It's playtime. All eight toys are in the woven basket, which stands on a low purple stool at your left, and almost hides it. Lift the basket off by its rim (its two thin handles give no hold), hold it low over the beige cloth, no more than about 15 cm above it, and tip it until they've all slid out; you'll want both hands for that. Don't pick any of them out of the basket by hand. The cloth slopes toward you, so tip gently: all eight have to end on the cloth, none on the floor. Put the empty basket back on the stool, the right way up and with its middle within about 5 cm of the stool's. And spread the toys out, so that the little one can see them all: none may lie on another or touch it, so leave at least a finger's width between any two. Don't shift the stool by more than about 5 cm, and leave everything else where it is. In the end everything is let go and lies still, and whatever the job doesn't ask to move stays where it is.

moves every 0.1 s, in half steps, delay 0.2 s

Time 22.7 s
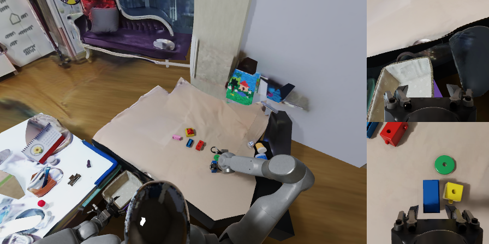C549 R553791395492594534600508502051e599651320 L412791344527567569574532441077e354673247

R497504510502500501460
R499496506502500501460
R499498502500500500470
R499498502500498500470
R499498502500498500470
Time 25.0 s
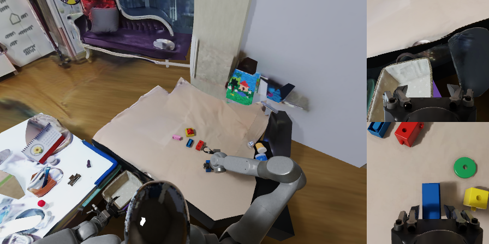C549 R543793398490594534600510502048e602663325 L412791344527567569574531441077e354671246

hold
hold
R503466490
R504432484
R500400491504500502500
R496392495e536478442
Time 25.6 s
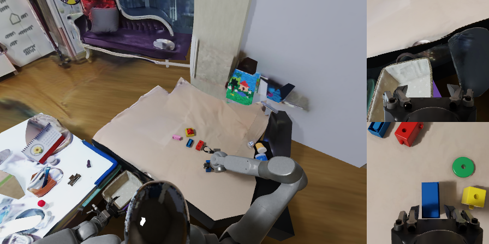C549 R543786397491594534600509502048e602661323 L412791344527567569574531441077e354671246

R474430550510496503508e509502491
R452472601518492505508
R451498621519492503512
R450496627519494503507
R452498628517494502510
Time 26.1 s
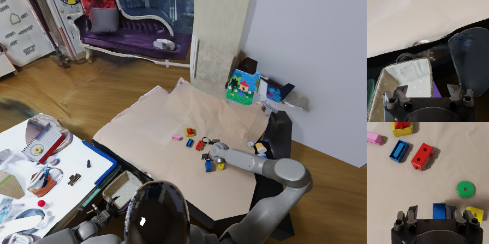C549 R537773411487590541599511507057e601660323 L412791344527567569574531441077e354671246

R450498627517492502507e448540561
R450498627519492503511e448546557
R449498626519494503508
R449494625519494503510
R450496618517492502507
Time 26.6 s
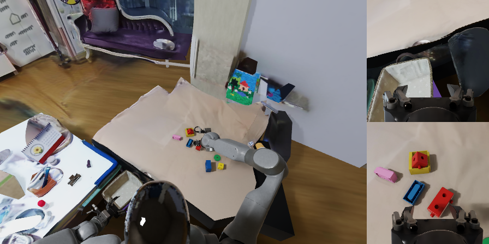C549 R525774441482583553598511515072e588668337 L412791344527567569574531441077e354671246

R464496596515494501507
R471496578511496501505
R484496544506498501500
R495496518
hold
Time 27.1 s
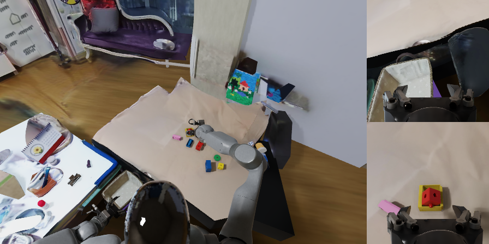C549 R516773462478577560597511521082e576675346 L412791344527567569574531441077e354671246

hold
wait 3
R492534516502504496500
R486568531502506492500
R480578535499502493500
R486560545
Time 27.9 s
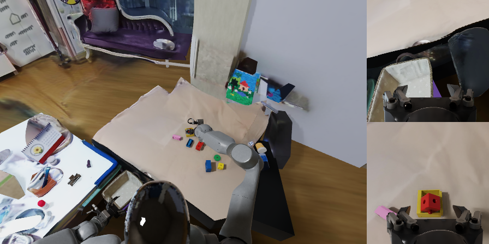C549 R515780465481577562598509519082e571679348 L412791344527567569574531441077e354671246

R495542545
R495540536
R498520521500502500460
R503506508500502500460e497516501
R503498504500500500460
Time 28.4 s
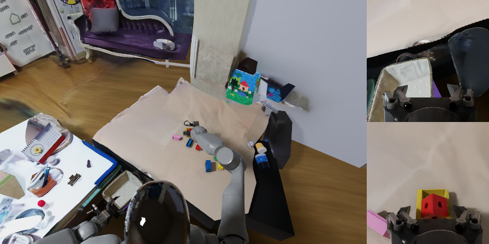C549 R512791474482577561598508519072e559691352 L412791344527567569574531441077e354671246

R502500501500500500460
R504498502500500500460
R503498499500500500460
hold
hold
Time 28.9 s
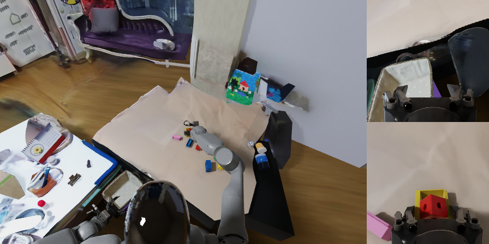C549 R512791474482577562598508519062e559692352 L412791344527567569574531441077e354671246

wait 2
R500466500
R500432500
R495430466503500499490
R490456423504500497490
R481494380501498498490
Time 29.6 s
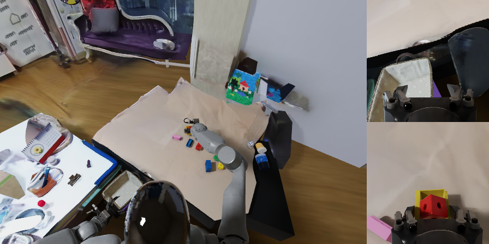C549 R513780473484576563598506518062e564686351 L412791344527567569574531441077e354671246

R477504369503498499490e580472467
R480510364501498498490e573484468
R476506366503498499490
R476498371504498497490
R478504367502496496490
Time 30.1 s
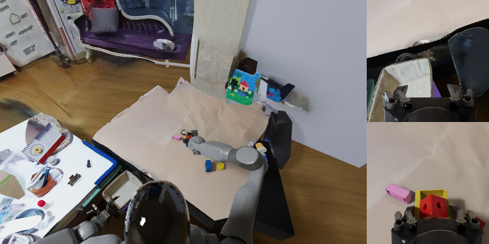C549 R510779444487573567598502517062e579677345 L412791344527567569574531441077e354671246

R485522393
R488540418501498498490
R496554455e504536506
R496560478e497542510
R499552497
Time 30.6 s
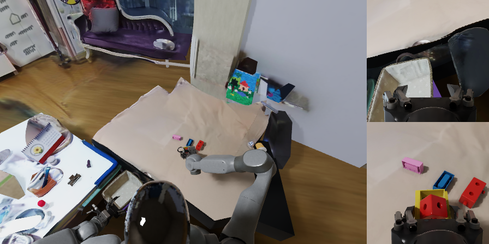C549 R506785421487572568598500519062e585677342 L412791344527567569574531441077e354671246

R500544504
R499530502500500500518
R500514500500500500518
R498500504502500501516
R499502502500498500505
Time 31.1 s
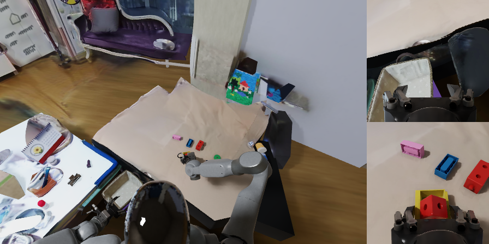C549 R506793421487573568598500518068e584683344 L412791344527567569574531441077e354671246

hold
hold
hold
hold
R502470483
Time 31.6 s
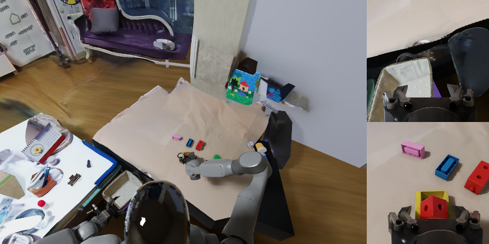C549 R506793421487572568598500519079e584682343 L412791344527567569574531441077e354671246

R506438467
R505406451500496500500
R505394442498494499500
R503426463496476491500
R499466488492458485500
R510492503491456482496e524476474
